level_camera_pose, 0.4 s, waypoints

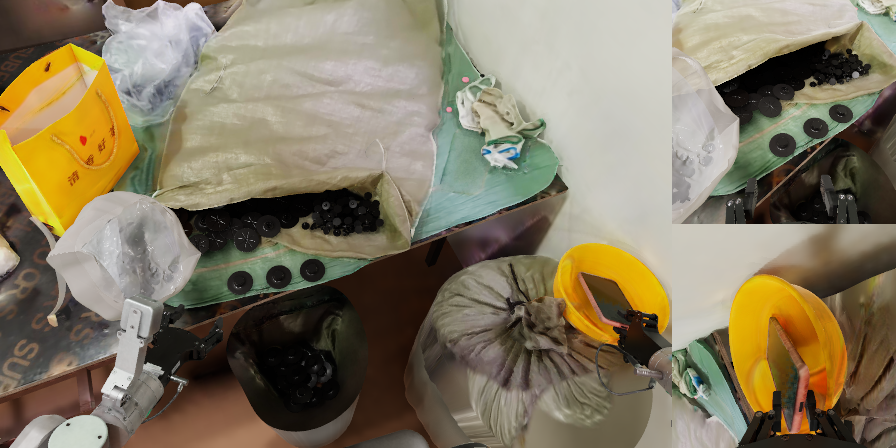R 494 793 257, 11 72 69, -12 69 -71, 22. L -224 744 247, 27 50 82, 95 0 -32, 62. Camera 876, 0 87 50, 100 0 0
R624698314511572569488569429022 L444686312527550582595500468062

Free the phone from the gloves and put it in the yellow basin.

R624691312511573567488568428023 L444686312527550582595500469062
